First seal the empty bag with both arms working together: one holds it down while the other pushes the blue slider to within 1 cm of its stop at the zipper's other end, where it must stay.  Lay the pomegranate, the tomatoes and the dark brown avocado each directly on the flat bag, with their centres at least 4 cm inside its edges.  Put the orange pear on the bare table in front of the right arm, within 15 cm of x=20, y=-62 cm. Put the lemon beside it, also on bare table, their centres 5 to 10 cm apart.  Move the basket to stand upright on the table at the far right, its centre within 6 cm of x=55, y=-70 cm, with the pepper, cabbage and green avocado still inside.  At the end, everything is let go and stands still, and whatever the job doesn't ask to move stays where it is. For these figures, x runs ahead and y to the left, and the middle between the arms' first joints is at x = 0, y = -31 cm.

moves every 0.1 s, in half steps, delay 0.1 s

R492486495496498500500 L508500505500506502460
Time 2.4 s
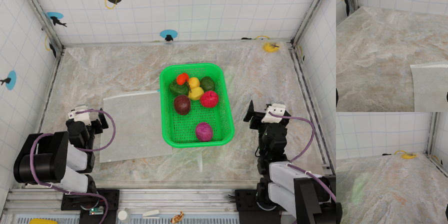C560 R582704373519511598598501481096 L414713378488531594599496514096

R483472491492498499500 L515502509498512502460
R451438485482494501500 L529502516496524504460
R423418481470492500500 L540502525496534506477
R395446477456494497500 L552500536493544510488
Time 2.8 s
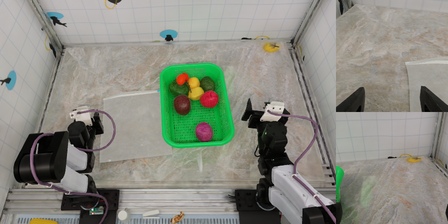C560 R575695372514510599599501486096 L417714378493533594600497508042

R388496472442502494500 L559498542493552510500
R385546476439508490500 L567502541491558511500
R391554481445514486500 L572508539489562511500
R393536485457516489500 L574512535487564511500
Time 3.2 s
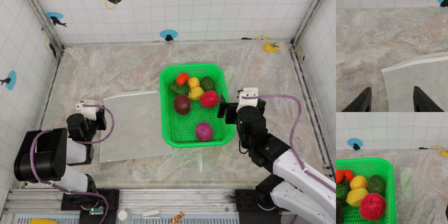C560 R549688369500532595600499500096 L425713384514535593599501485035

R391514487466514496500 L574514533487564511500
R384500490472512500500 L574514529487564511500
R380498490472510500500 L572516525487566511500
R374504489470508498500 L573516521487566511500
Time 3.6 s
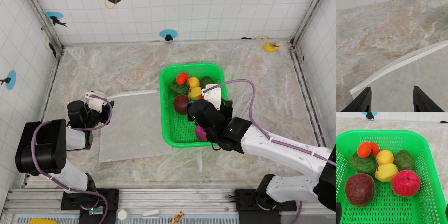C560 R525692366500551586600495503096 L435714391537541583590505457035

R375508487468506496500 L575518519487566511500
R373514485466502494500 L575520515485568511500
R371518481464500494500 L573520511483568509500
R371536481461496491500 L582520510483568509500
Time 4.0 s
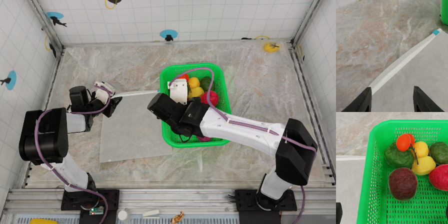C560 R499692366499563578600496505096 L444715398556547568574509433035

R373554481459494491500 L586522506481568509500
R393590487463494489500 L598528509481566507500
R406614492467496488500 L605530513480564507500
R424636497471496488500 L605530513480560507500
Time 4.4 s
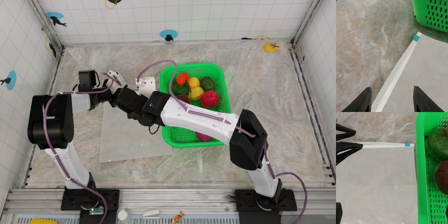C560 R475699367495574567600498510096 L456716405570554547550510414035

R428644503475496490500 L599528511480558507500
R437634506478496495500 L586526504480550505500
R439618510484498497500 L572526497480546503500
R451582511490498501500 L555524484478536500500
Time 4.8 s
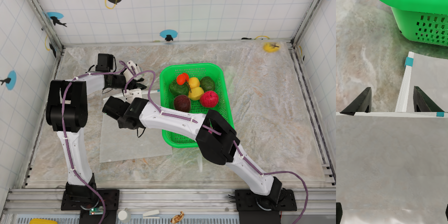C560 R464721367498583556599493513096 L471719413576559526526509404035

R463554510494500502500 L544520479480530501500
R480526507 L530514472482520499500
R486510505 L520510471484514497500
R496508502 L514508471484510495500
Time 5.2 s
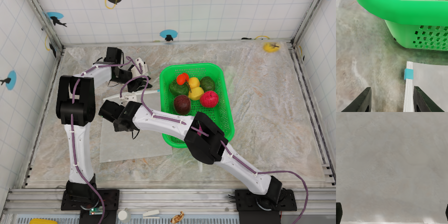C560 R459730368497585553599495515096 L476721415577562516514507401035

R500512500 L514506477486508493500
R500512500 L513504481488508493500
R504512500 L513504483490508493500
R506510498 L513504485492506495500
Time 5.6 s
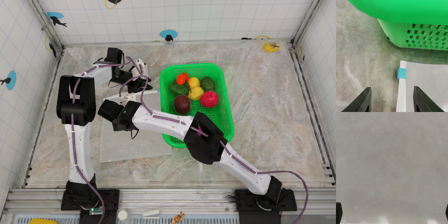C560 R458730369496585553599496515096 L477721413577562512512504401035

R506506498 L509502489494504496500
R504502498 L507500492
R504502500
R506500500
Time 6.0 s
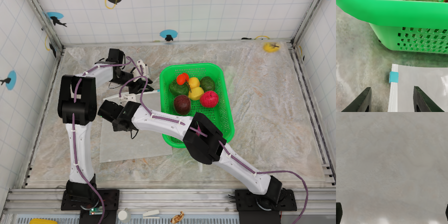C560 R458731368496585553599496514096 L478722411579561509510501401035

R504500500
hold
hold
hold
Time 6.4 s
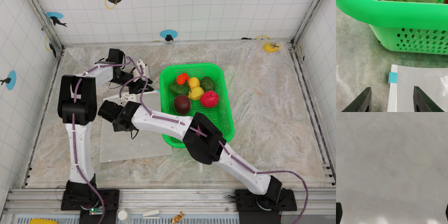C560 R458731368497585552599495514096 L478722411579560508510501400035

R500512502 L510512503
R500524504 L522522503500502502500
R500538504 L534536502500504502500
R502552504 L542542507502506502500
R500556500 L531536512
R496550500 L521526519506498500500
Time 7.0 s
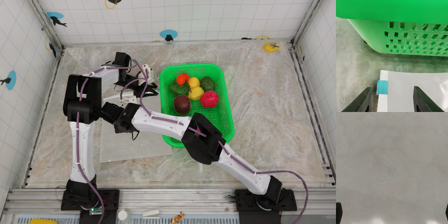C560 R459735368499586552599493514096 L483728409579561503505497400035

R492538495502500506500 L511518521508496501500
R492534495504500506500 L506516522508494501500
R498532494 L505512518506494500500
R505530490 L503510514504494500500
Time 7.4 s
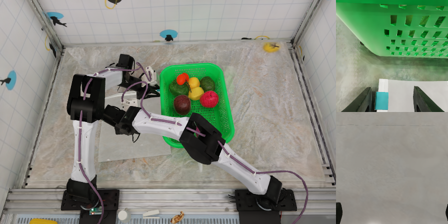C560 R458738369497584554599496512096 L486731410580561503505499400035

R509528487496498496500 L501510510
R509530487494496496500 L499510508
R509530485494496496500 L500510506
R509528485494498496500 L500510504
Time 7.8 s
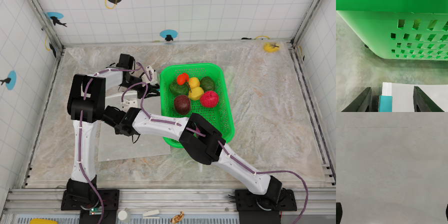C560 R458738369496583555599496512096 L486731411580560504505500400035

R509528487492498495500 L498512502
R509528485492496495500 L498512500
R509528485492496495500 L496510498
R509528485492496495500 L496510498
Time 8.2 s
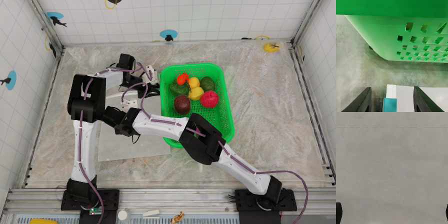C560 R458738369496583556599496512096 L486731412580559506507501400035

R509528485492496495500 L496510496
R509528485492496495500 L496510496
R509528485492496495500 L496510496
R509528485490496495500 L496510496
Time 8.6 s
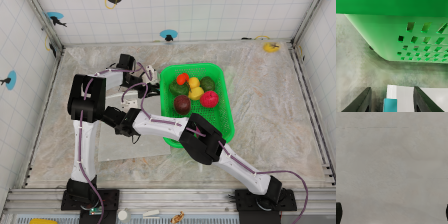C560 R458738369496583556599496512096 L486731412580559506507501400035

R509528485490496495500 L494510496
R505526482490496495500 L490502499
R503522482490496495500 L486496501
R501522482490496495500 L488494501
R501522482492496495500 L488494503
R501522482490496495500 L488494503500500504466
R501522482490496495500 L488494503500500504466
R501522482490496495500 L488494503500500504486
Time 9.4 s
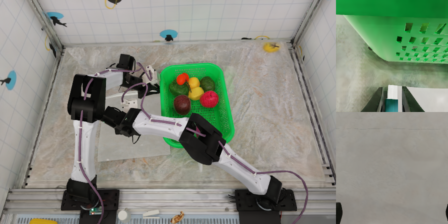C560 R458738369496583556599496512096 L486731412581559506507501400013

R501522484492498495500 L488494503500500504491
R501522484492498495500 L490494501500500504491
R503520484492498495500 L494494500498500504491
R503520486494498496500 L496494500
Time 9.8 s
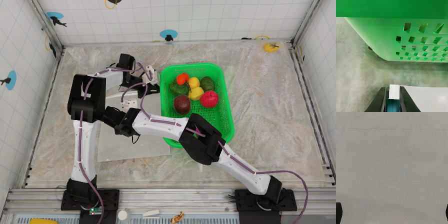C560 R458738369496583556599496512096 L486731412580560506506502400011

R503518486494498496500 L496494500
R505518488494498496500 L498494502
R505518490494498496500 L500494502
R505518490494498498500 L500496502
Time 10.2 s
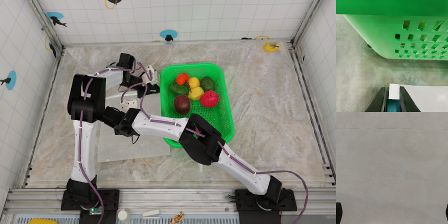C560 R457738369496583555599496512096 L486731411579561505505501400010

R505518490494498498500 L500496504
R505518490494498498500 L500496502
R505518490494498498500 L500496504
R505518490494498498500 L500496504
R505518490494498498500 L500496502
R505518490494498498500 L500496502
R505518490494498496500 L500496502
R505518490494498496500 L500496502
R505518490494498498500 L500496502
R505518490496498498500 L500496502
